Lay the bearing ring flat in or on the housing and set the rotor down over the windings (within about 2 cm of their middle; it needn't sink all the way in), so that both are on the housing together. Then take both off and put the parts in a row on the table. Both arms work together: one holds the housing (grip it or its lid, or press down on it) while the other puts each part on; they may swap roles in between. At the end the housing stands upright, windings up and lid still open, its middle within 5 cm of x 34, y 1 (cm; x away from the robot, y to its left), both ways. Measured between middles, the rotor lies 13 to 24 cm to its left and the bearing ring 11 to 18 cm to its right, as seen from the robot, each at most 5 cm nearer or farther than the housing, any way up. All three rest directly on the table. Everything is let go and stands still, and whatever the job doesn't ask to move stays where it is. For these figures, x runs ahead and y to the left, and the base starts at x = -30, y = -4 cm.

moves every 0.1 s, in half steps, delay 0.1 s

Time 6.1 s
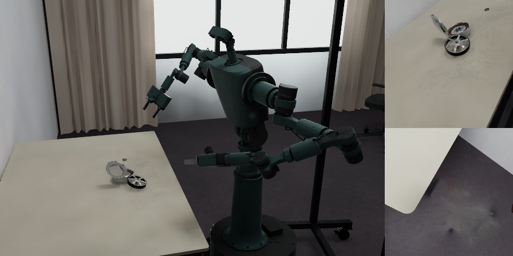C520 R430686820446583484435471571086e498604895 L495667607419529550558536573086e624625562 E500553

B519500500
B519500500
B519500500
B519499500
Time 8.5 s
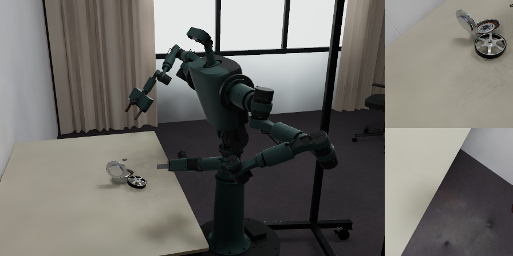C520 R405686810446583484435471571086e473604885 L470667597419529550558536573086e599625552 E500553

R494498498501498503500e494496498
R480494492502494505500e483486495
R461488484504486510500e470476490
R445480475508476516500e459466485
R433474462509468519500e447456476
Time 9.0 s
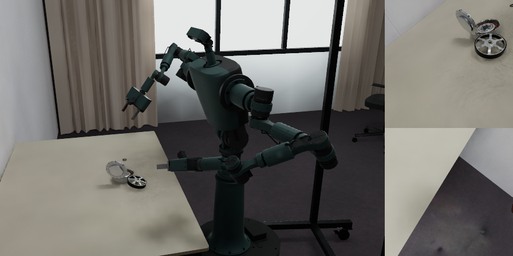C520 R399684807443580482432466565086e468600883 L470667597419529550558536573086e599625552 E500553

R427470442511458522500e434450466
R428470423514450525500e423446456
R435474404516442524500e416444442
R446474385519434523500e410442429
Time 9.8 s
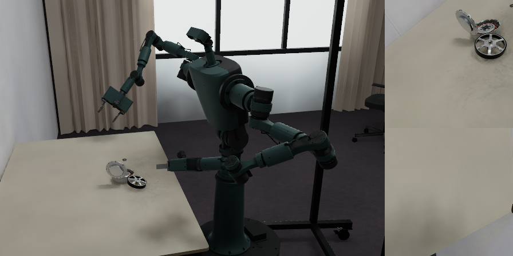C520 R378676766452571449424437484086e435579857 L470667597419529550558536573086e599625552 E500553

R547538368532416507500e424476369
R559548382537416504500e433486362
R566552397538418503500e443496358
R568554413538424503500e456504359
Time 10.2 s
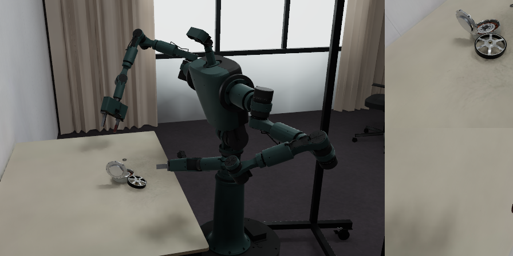C520 R388684740483583447454446430086e420575830 L470667597419529550558536573086e599625552 E500553

R565550431538432503500e469510364
R559548440539436505500e480516364
R552540446536442506500e491520373
R547534454534448507500e500522383
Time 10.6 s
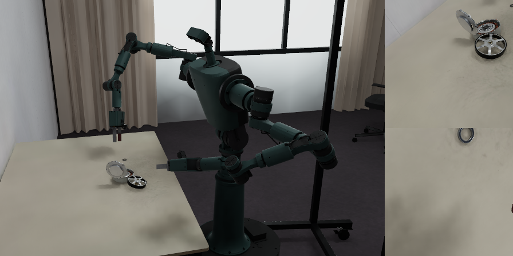C520 R401694726502595470498470405086e414577801 L470667597419529550558536573086e599625552 E500553

R540526460531456508500e506522395
R532518463527464507500e511522409
R525512469521472506500e512518427
R521508474517476507500e513514443
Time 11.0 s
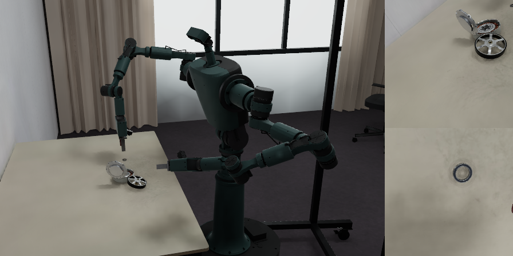C520 R408699718502600492528492404086e415581781 L470667597419529550558536573086e599625552 E500553

R517504481511482505500e510510459
R509502489506492502500e507506477
R502500496e504502491
hold
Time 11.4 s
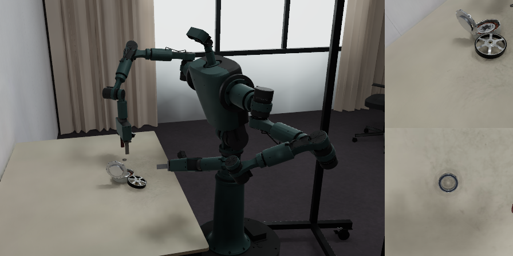C520 R411700714500600499538500408086e416583773 L470667597419529550558536573086e599625552 E500553

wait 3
L498504499498498499500e496500498
L488516502499498493500e484496491
L477532504497496486500e464492483
L468542510494494482500e445490475
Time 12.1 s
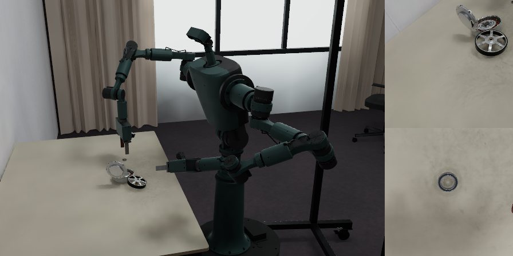C520 R411700714500600500538500408086e416583772 L469669597419533549558535573086e596625550 E500553

L458552517496492479500e429494473
L450558527498492478500e412502472
L441556538499490482500e400510476
L436550551502486486500e391524485
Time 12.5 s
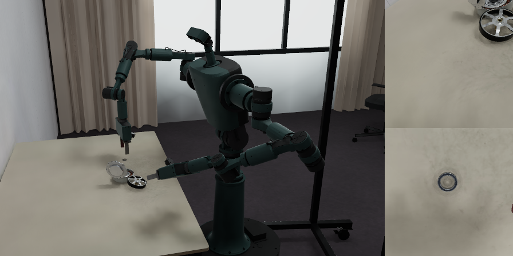C520 R411700714500600500538500408086e416583772 L459680600421546542557528577086e581625546 E500553

L437548569509482484500e388536495
L434534581510482491500e385548507
L436522593519480495500e390562520
L442512599523478497500e398572532
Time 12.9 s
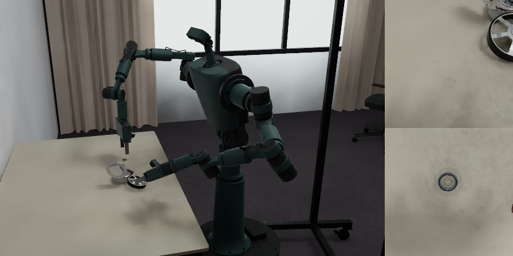C520 R411700714500600500538500408086e416583772 L444688614420550534548518586086e558633545 E500553

L451504599527476498500e409576542
L459496595531476498500e424576549
L467492586533476498500e437572552
L477490573531478498500e453566552
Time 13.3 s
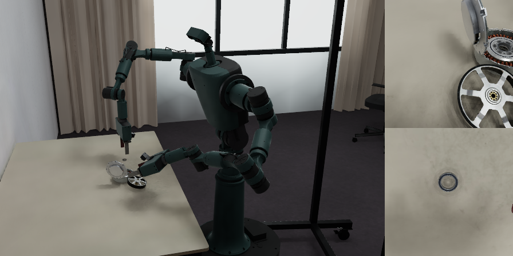C520 R411700714500600500538500408086e416583772 L434687633415544528531498595086e540648554 E500553

L485490557527482498500e466554546
L492492540520484498500e477540536
L497494523512490498500e486524523
L498498510e496508509
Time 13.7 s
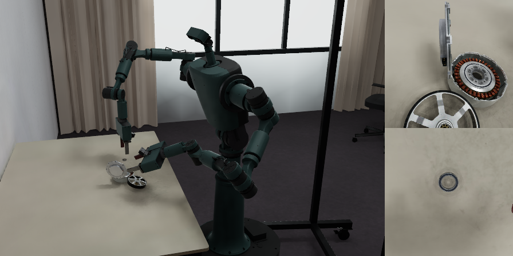C520 R411700714500600500538500408086e416583772 L431685643412541525518481596086e533658562 E500553

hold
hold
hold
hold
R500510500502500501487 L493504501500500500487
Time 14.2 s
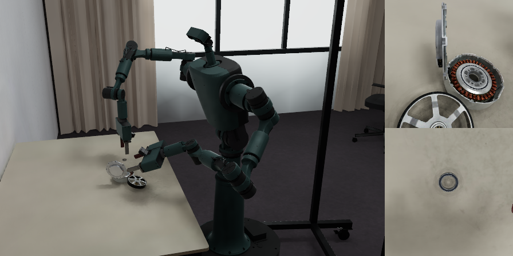C520 R411700714500600500538500408086e416583772 L430685644412541524517479596086e532659563 E500553

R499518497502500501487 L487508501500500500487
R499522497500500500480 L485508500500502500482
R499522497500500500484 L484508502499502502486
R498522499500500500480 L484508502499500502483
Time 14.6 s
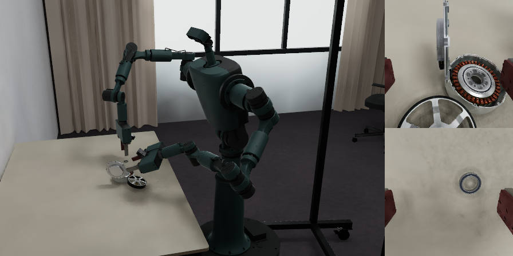C520 R411703714500600500538500408064e416586771 L428687644412541525518479596066e531659564 E500553

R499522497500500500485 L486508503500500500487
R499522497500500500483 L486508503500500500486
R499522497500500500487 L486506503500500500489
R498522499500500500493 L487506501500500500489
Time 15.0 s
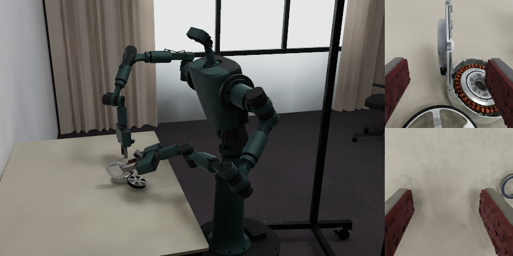C520 R411708713500600500538500407040e416589769 L425689644412541525518480596046e529660565 E500553

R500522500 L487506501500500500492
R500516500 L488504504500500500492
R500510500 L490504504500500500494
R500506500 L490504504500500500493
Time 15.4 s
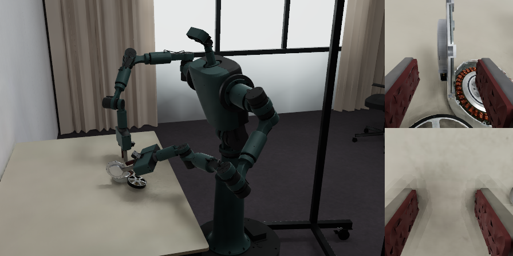C520 R410712713500600500538500407036e415592768 L422690645412541525518479596035e528660566 E500553

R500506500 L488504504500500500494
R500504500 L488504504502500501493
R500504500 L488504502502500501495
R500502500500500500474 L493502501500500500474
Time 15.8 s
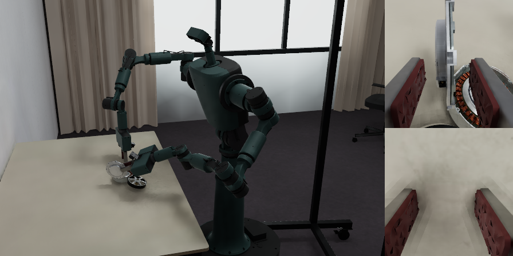C520 R410713713500600500538500407036e415593768 L420691645412541525518479596026e526660567 E500553

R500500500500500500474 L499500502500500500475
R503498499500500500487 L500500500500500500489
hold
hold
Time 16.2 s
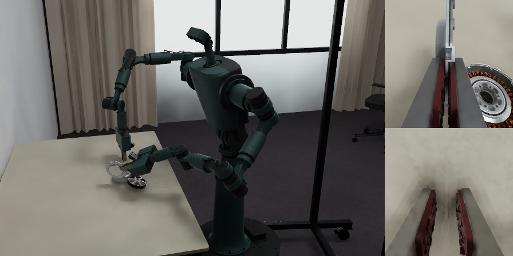C520 R410713713500600500538500407012e415593768 L419691646412541525518479596002e526660568 E500553

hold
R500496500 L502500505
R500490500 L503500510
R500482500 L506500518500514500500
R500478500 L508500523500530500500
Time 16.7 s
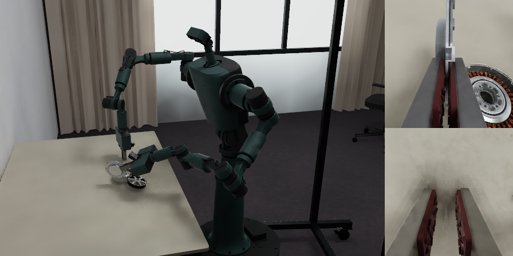C520 R410712713499600500538501408011e415591768 L419691647413541527520479596002e526660568 E500553

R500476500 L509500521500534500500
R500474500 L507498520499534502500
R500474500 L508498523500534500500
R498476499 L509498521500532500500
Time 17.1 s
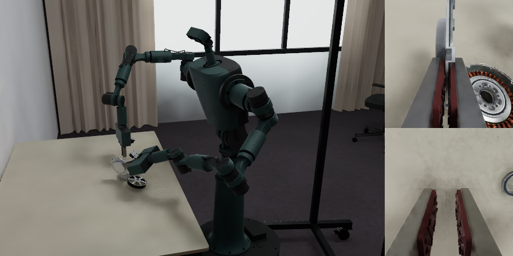C520 R410707713499600500538501407011e416588770 L422691653422540548544479588002e526654563 E500553

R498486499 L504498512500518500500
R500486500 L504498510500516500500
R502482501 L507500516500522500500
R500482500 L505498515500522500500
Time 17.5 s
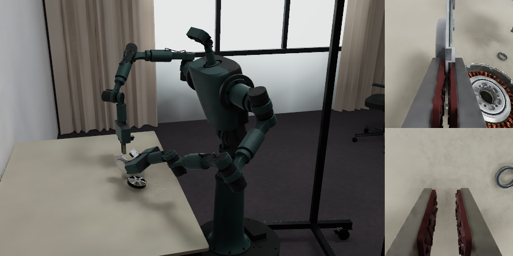C520 R410703713499600500538501407011e416586771 L423691657431540561558480579002e524648561 E500553

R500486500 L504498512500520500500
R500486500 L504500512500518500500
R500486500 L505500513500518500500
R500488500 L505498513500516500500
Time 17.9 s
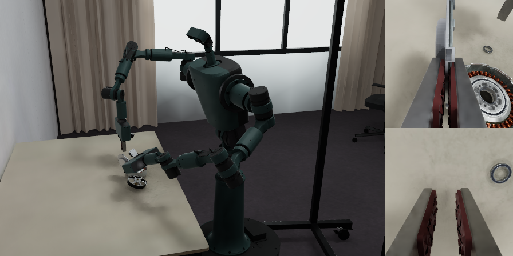C520 R410700713499600500538501407011e417584771 L424691659441540570569480570002e520644561 E500553

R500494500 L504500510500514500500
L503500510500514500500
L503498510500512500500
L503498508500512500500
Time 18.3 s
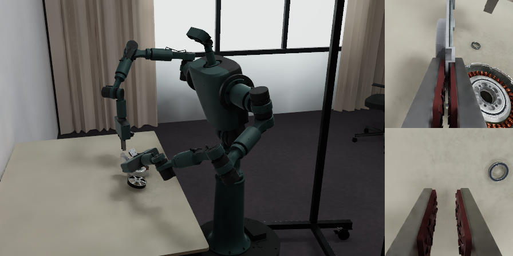C520 R410699713499600500538501407011e417583772 L425691661448540576575480562002e517641562 E500553

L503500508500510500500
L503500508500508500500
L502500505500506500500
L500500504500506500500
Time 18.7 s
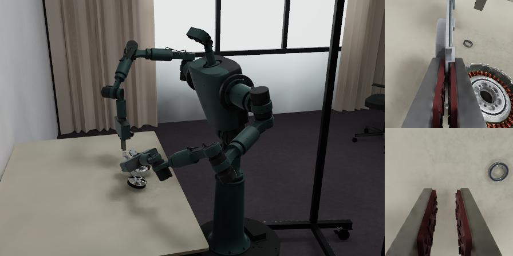C520 R410699713499600500538501407011e417583772 L426691663454540579579480557002e515640563 E500553

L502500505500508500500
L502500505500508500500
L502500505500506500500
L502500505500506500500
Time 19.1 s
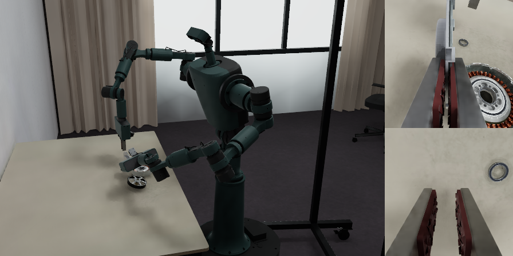C520 R410699713499600500538501407011e417583772 L426691663458540581582480553002e513639564 E500553

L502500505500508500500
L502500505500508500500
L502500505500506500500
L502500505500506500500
